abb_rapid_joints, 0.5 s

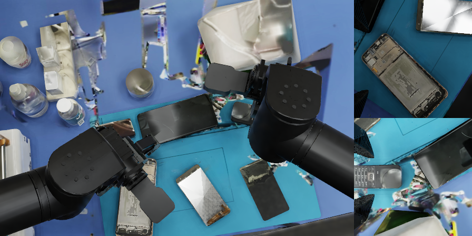R joints -14 -20 50 -91 46 69 66, 326 -171 37, 0 0 -100, 91 -41 0, 65. L joints -43 40 -98 -101 -44 16 -61, 260 118 30, 0 0 -100, -51 86 0, 95. Camera 162 34 993, 19 -3 -98, -18 -98 0
T_ROB_R: MoveAbsJ [-14.4,-20.5,49.5,-91.4,45.8,69.0,65.7], vmax, fine, tool0;
T_ROB_R: g_MoveTo 64.5;
T_ROB_L: MoveAbsJ [-42.7,40.1,-98.2,-100.7,-44.0,16.5,-61.2], vmax, fine, tool0;
T_ROB_L: g_MoveTo 94.5;

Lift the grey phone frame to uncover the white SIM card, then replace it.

T_ROB_R: MoveAbsJ [-14.5,-20.8,49.7,-91.9,46.0,69.2,66.0], vmax, fine, tool0;
T_ROB_R: g_MoveTo 64.1;
T_ROB_L: MoveAbsJ [-45.9,40.3,-103.1,-100.3,-52.4,-0.5,-59.8], vmax, fine, tool0;
